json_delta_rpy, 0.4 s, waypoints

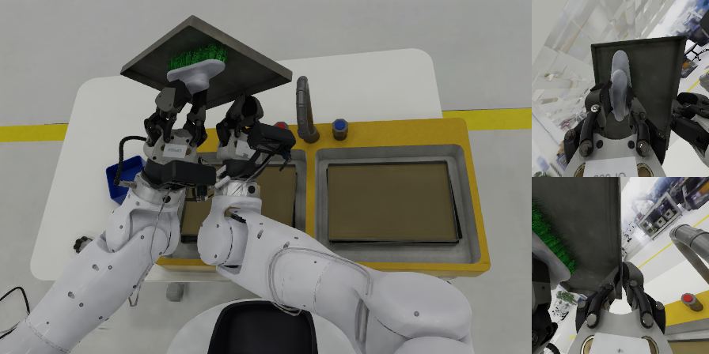R 557 -58 310, 96 -7 28, 17 -66 -73, 3. L 505 -4 407, 70 -45 55, 19 -64 -75, 22. Camera 145 -211 867, 42 17 -89, 4 -98 -17

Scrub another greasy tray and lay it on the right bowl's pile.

{"right": {"position": {"x": -0.5, "y": 0.3, "z": -0.4}, "rotation": {"roll": 0.1, "pitch": 0.1, "yaw": 0.0}, "grip": 0.00}, "left": {"position": {"x": 1.5, "y": 8.7, "z": -5.8}, "rotation": {"roll": -0.9, "pitch": 0.0, "yaw": -0.1}, "grip": 0.00}}
